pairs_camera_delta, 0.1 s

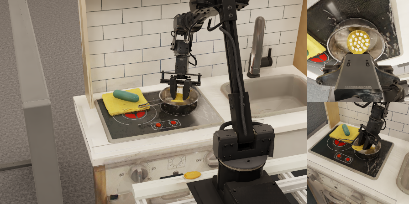R 63 -17 1198, -6 99 13, 98 8 -17, 21. Camera 640, 0 -86 -51

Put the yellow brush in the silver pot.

position x=+0 y=+2 z=+2 rotation rx=+0.6 ry=-0.8 rz=-0.1 grip=-21
